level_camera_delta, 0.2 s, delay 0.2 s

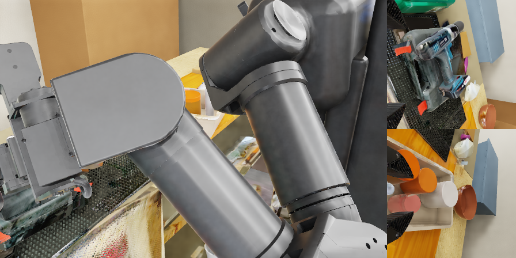R 53 368 1193, -86 50 5, 11 8 99, 53. L -258 317 475, -50 59 63, 80 2 61, 105. Camera 804, 0 45 89, 100 0 0

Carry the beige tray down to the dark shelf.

R428508521490503512500
